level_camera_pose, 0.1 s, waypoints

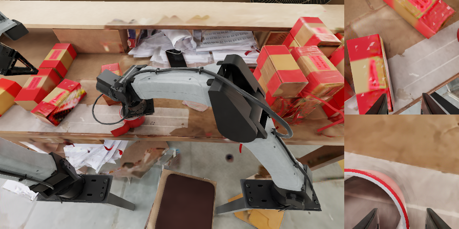R -123 504 361, -4 90 43, 99 -2 14, 40. L -408 302 364, 28 87 41, 85 -2 -53, 30. Camera 553, -1 83 56, 100 1 0
R469626340496590543599498514040 L398575341528587541585498447030

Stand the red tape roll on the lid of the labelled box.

R469626340495590542599499514000 L398576341527587541585499447030
